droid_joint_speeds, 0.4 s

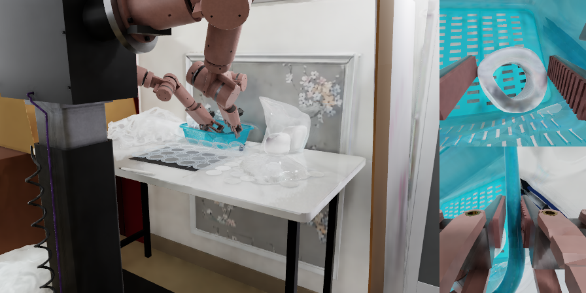R joints -49 119 117 -51 -24 37 32, 647 -46 65, 69 21 -69, -21 -85 -47, 13. L joints -140 -112 139 -24 3 35 -62, 649 31 35, 61 -27 -75, -28 -95 12, 68. Camera -573 -794 358, 80 55 -24, 56 -83 -1

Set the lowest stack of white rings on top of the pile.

[0.00, 0.00, 0.00, 0.00, 0.00, 0.00, 0.00, 1.00, 0.00, -0.01, 0.00, 0.02, -0.01, -0.03, 0.03, 0.46]
